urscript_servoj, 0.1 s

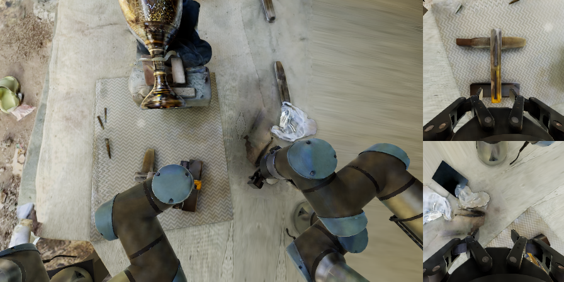R joints 110 -111 128 -108 -91 -19, 261 -242 182, 0 0 -100, -64 77 0, 80. L joints 17 -81 109 -120 -92 39, 267 15 137, -1 -3 -100, 93 -37 0, 70. Camera 267 -7 820, 18 -15 -97, -22 -97 11
servoj([1.9130, -1.9349, 2.2318, -1.8819, -1.5823, -0.3402]) # right
rq_move(22) # right
servoj([0.2898, -1.4190, 1.9048, -2.0897, -1.6026, 0.6750]) # left
rq_move(51) # left

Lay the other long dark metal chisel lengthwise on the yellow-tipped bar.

servoj([0.2984, -1.4372, 1.9106, -2.0778, -1.6021, 0.6610]) # left
